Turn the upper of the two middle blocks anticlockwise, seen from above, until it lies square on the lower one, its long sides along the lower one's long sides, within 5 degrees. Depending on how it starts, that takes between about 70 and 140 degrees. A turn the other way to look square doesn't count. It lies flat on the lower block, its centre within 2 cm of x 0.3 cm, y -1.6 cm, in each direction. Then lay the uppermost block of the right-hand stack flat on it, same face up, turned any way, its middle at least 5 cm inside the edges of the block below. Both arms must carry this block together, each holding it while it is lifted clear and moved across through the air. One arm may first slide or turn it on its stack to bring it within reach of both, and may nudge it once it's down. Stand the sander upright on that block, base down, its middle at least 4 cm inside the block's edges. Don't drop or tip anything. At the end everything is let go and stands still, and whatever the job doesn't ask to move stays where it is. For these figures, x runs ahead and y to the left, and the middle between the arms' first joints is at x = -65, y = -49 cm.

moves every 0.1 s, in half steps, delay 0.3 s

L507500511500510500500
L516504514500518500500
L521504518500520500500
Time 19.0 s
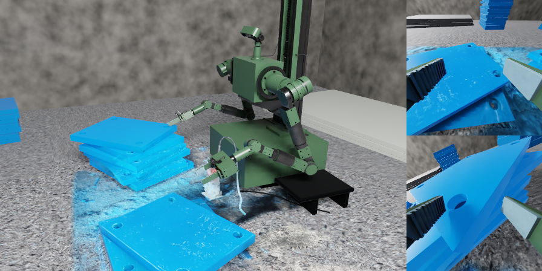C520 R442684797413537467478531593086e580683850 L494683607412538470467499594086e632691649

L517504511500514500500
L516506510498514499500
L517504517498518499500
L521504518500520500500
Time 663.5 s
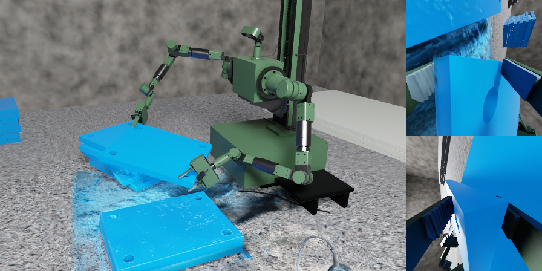C520 R394679757473553420496583556058e449577859 L475711645415552491447415505079e607683608

R499508508 L498498499
R502506507 L494498498
R503506510501502503490 L492500497500502500490
R505506510 L489500494500504500490
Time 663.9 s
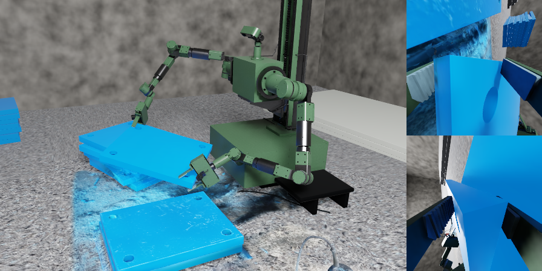C520 R394679757473553419497583555057e449578860 L475711644415552491447415505079e607683608

R507504509501504503490 L488500493500504500490
R507504509 L488500493499504502490
R507506511501504503490 L489500494
R504506508 L492500497502502501490
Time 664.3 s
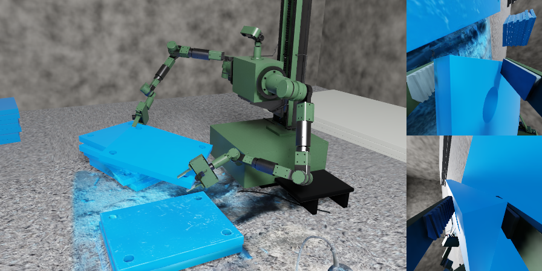C520 R395679758471552420498584555057e450579862 L473710643415552493447415507079e606682606

R504504508 L492498497502504501490
R506504507501502503490 L492500497
R506504507 L491500497
R504506508 L494500498
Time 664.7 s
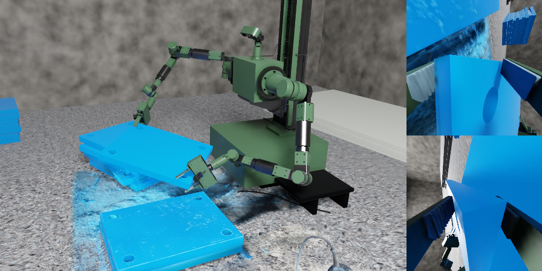C520 R396679759469551420499584554057e451580865 L471711642415552495448415508079e605681604

R504504506501502503490 L494500498502502501490
R504506506 L492500499
R505506508 L492498497502502501490
R504504506 L494498500
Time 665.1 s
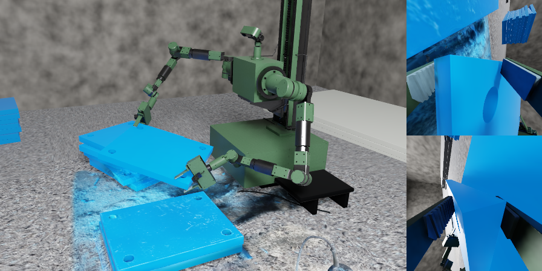C520 R397679759467551421500584554056e452582867 L470711641414551495448415510079e604681603

R505504504501502503490 L494500500500502500490
R504504506 L494500500
R504506506 L492500497502502501490
R504506506502502501490 L494500498
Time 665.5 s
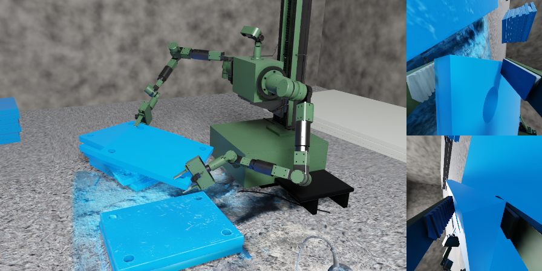C520 R397679760465551421500584554056e453583870 L468710640414551496449415511079e604680602

R506506507 L494500498502502501490
R506506507 L494500498
R504504506 L494500500502502501490
R502504505 L496500501
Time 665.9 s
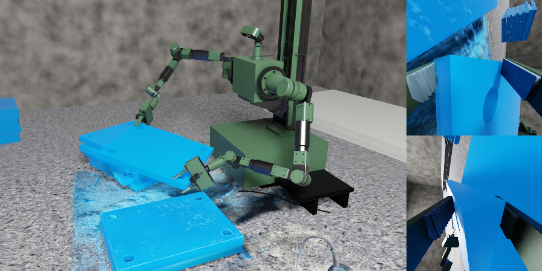C520 R398679761464551421501584554056e453584872 L467710640414551498449415512079e603679600

R503504503501500503490e505510510
R501504503e503510510
R501506504
R501504503
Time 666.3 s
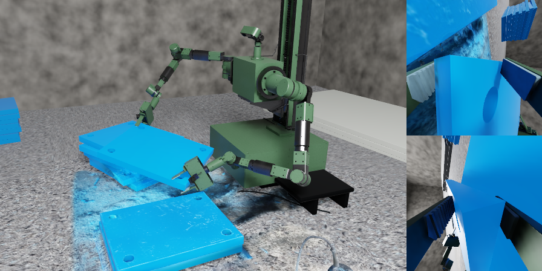C520 R399679761464550422502584554056e454585873 L467710639414551499449415512079e602679600

R501506503
R501504504
R501504503
R501504503
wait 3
L497500501
hold
R503502503501502503490 L496500501502502501490
R505504504 L494500500
R504504506 L492498499500502500490
R507504505502502501490 L490498498
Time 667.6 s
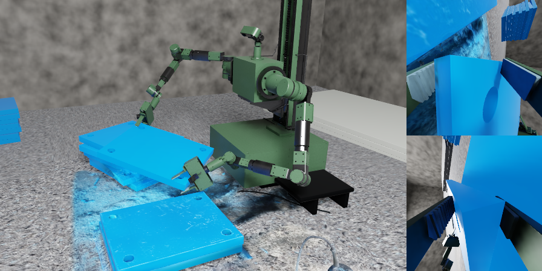C520 R399679761463550422502585553056e454586874 L466710639414551499449415512079e602678599

R509504505501504503490 L488500498502504501490
R508504507 L486500497502506501490
R510504508501504503490 L485498494501506503490
R512504509501506503490 L482498496
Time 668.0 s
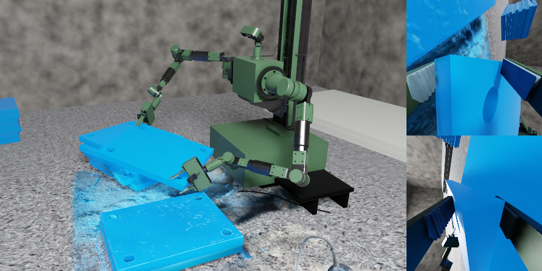C520 R400679762461550423502585553056e456589877 L465710638414551500450415514079e601677598

R511504510499506502490 L482498496500506500490
R514506509500506500490 L482496496500506500490
R514506509502506501490 L481496495501506503490
R514506509501506503490 L481498495501506503490
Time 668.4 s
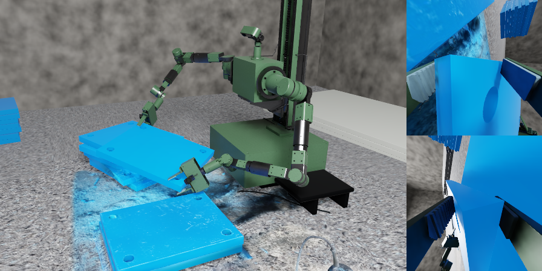C520 R402679763457549424504585553055e460596883 L461710637414550504451414517078e599675595

R512504507499506502490 L482498496502506501490
R500500500500500500490 L500500500500500500490
R500500500500500500490 L500500500500500500490
L506498507
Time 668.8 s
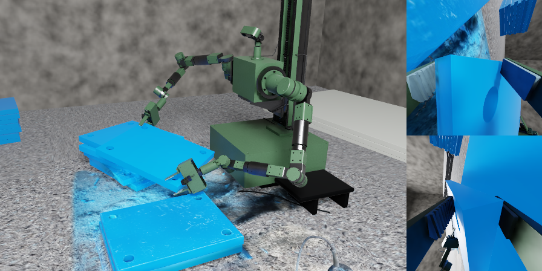C520 R404678764453548426505585552055e463603887 L459710635414550507452414519079e597673593

L506502507
L502502505
hold
L501502503
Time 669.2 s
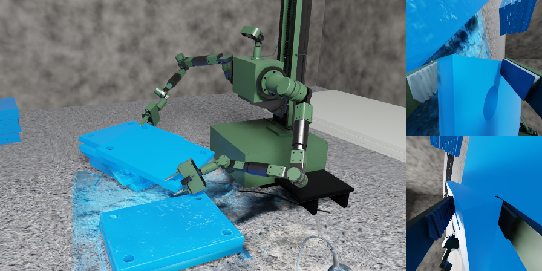C520 R404679764453548426505585552055e464605888 L459710635413549506452414519077e597673592

L501502503
L501502504
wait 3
R500500500500500500516
R500500500500500500516
R500500500501498503511
hold
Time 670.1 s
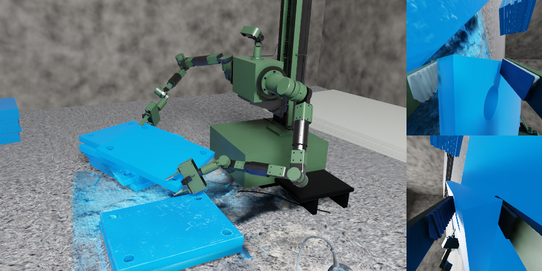C520 R404679764453548426507585551059e464605888 L459710635413549506452414519077e597673592

hold
hold
R504496506
R509492512
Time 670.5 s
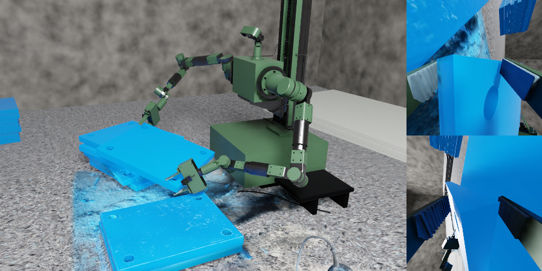C520 R404679765453548426506585552070e464604888 L459710635413549506452414519077e597673592

R511488517
R512486519
R510488519
R510488519
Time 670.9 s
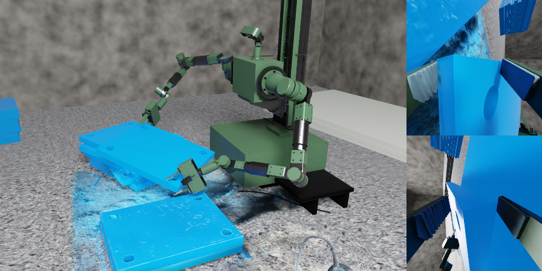C520 R405678767452548426506585552070e466603890 L459710635413549506452414519077e597673592

R511488521
R511486523
R511486521
R506490517502484501500
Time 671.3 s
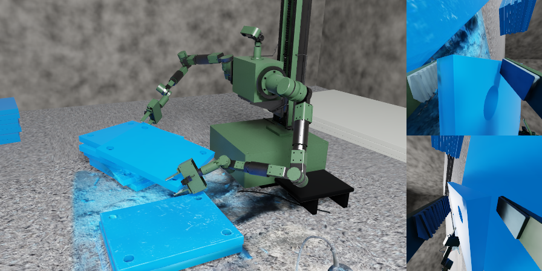C520 R407675771452548426506585552070e468599893 L459710635413549506452414519077e597673592

R501492515506468502500
R484482513507464505500e448356415
R486484508506464507500
R495494507507462505500
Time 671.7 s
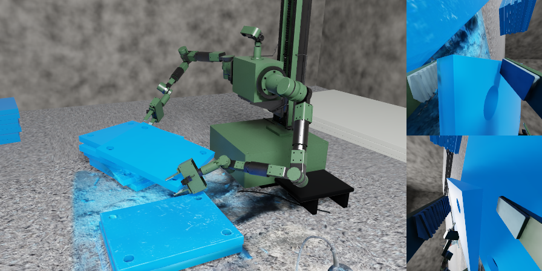C520 R410675775461550422501584554070e467587890 L459710635413549506452414519077e597673592

R497498509508462503500
R495498509507464505500
R495500509505464504500
R495500502506464502500
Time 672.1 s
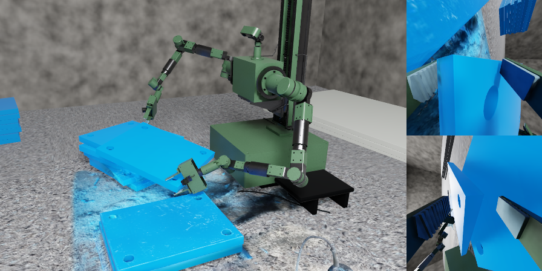C520 R408673777479552417486582555070e459570877 L459710635413549506452414519077e597673592

R496500499508464503500
R496500492506466502500
R498500489506472502500
R500502489504478501500
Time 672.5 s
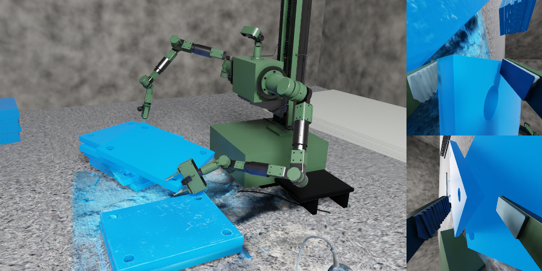C520 R406672778502556417467579552070e453568864 L459710635413549506452414519077e597673592

R499500491504480501500
R499502491504480501500
R499500491502480501500
R498500493502484501500
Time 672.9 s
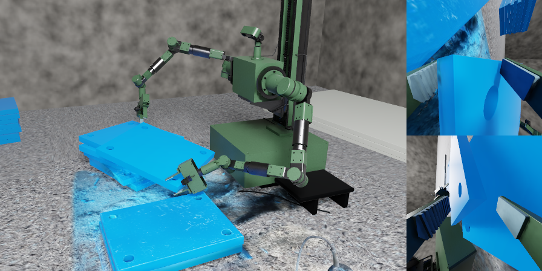C520 R406672777516559421458577548070e449570855 L459710635413549506452414519077e597673592

R498500493504484501500
R498500493504482501500
R499500491502482501500
R499502491502484501500
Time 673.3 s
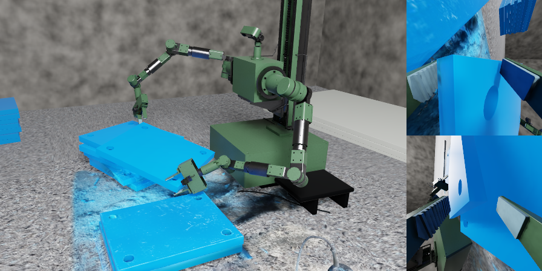C520 R405672775525560424451575544070e447573848 L459710635413549506452414519077e597673592

R500502494502488501500
R499500496502488501500
R498500495504484501500
R498500493504482501500
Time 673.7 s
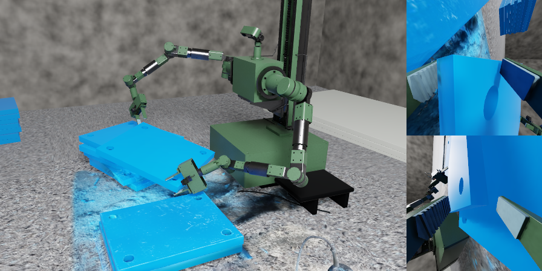C520 R405672773533562429446575539070e445576842 L459710635413549506452414519077e597673592

R501500492502482501500
R500502494502490501500
hold
hold
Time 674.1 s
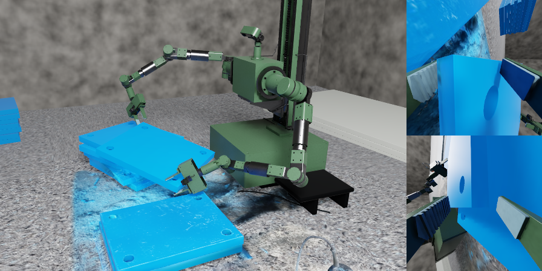C520 R404671772541563434441573534070e443579836 L459710635413549506452414519077e597673592

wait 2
R508504495
R516508487
R515512482
R511514483
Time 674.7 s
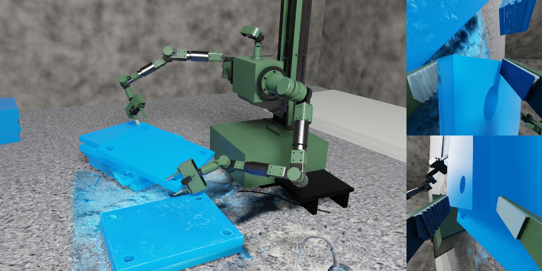C520 R405672771542564435441573534070e443580834 L459710635413549506452414519077e597673592

R509512486
R507510486
R507512488
R509512488
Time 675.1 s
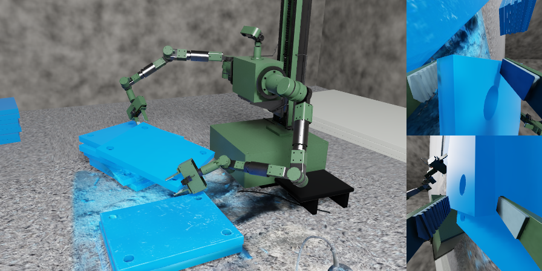C520 R408674768542564435441573534070e443580833 L459710635413549506452414519077e597673592

R508510490
R505508491
R505508491
R505506491
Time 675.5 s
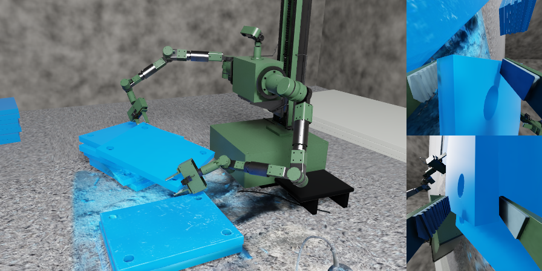C520 R409677766541564435441573534070e443580832 L459710635413549506452414519077e597673592

R505506493
R504506495
R502506494
R503506492
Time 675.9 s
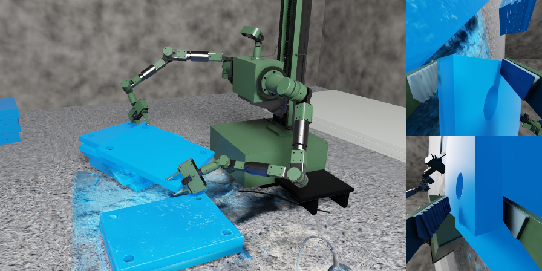C520 R410678764541564435441573534070e443581832 L459710635413549506452414519077e597673592

R505506493
R504504495
R504504495
R502504494
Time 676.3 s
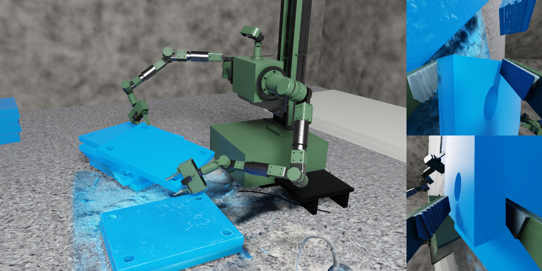C520 R411680763541564435441573534070e443581831 L459710635413549506452414519077e597673592

R501504496
R501504496
R504504495
R505504493
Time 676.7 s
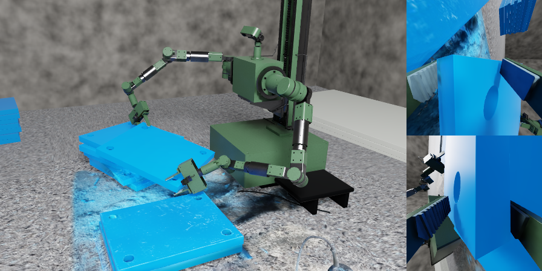C520 R411680762542564435441573534070e443581831 L459710635413549506452414519077e597673592

R502504494
hold
R500500500500500500491
R500500500500500500491
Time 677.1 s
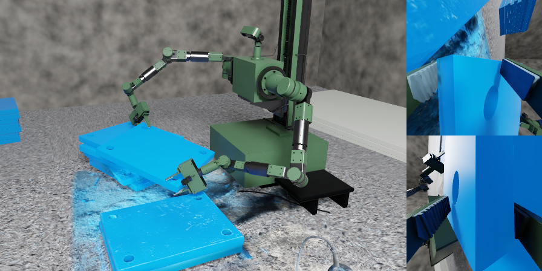C520 R412681761542564435441573534070e443582830 L459710635413549506452414519077e597673592

R500500500500500500481
R500500500500500500491
R500500500500500500491
R500500500500500500491
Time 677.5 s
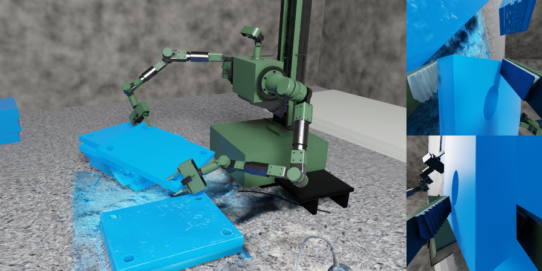C520 R412681761542564435441573534067e442582830 L459710635413549506452414519077e597673592

hold
hold
hold
hold
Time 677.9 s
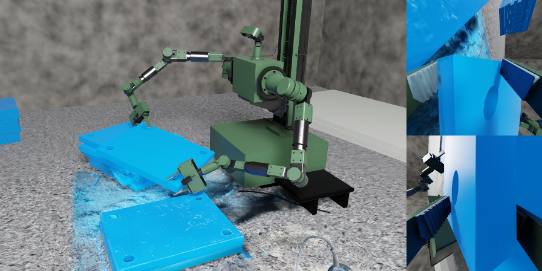C520 R412681761542564435441573534067e442582830 L459710635413549506452414519077e596672591

Le489482479
Le477464459
Le479468465
hold
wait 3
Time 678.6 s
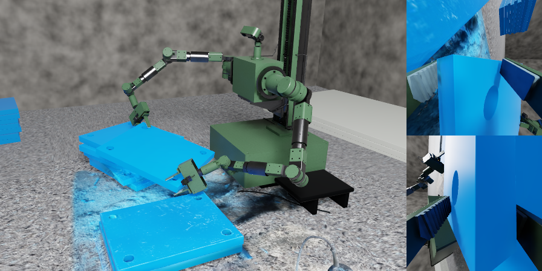C520 R412681761542564435441573534067e442582830 L459710635413549506452414519077e594668586

L501500503502500501504
hold
L501498504503500499514
L499498504
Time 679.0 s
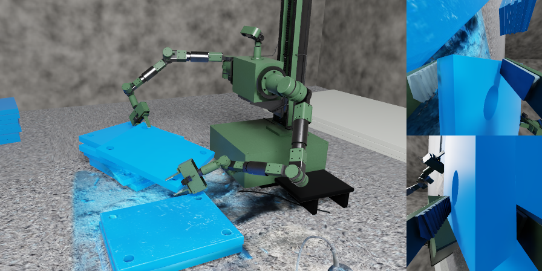C520 R412681761542564435441573534067e442582830 L459710635413549506453414519077e593667586

L497496503502500501496e504508508
L499494504502500501494e504508508
L499496504
L495494502504502499500
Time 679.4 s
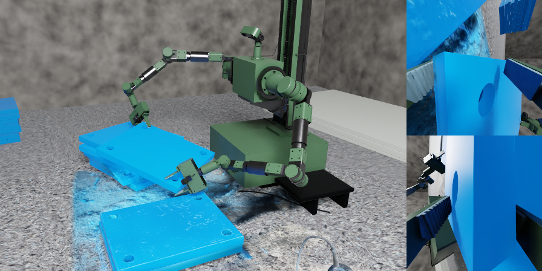C520 R412681761542563435441573534066e442582830 L459710636414550507452414520087e593667586

L496496505506504502500
L496496505506504502514
L496498505506504502500
R500502500502500501490 L494496504506502502500
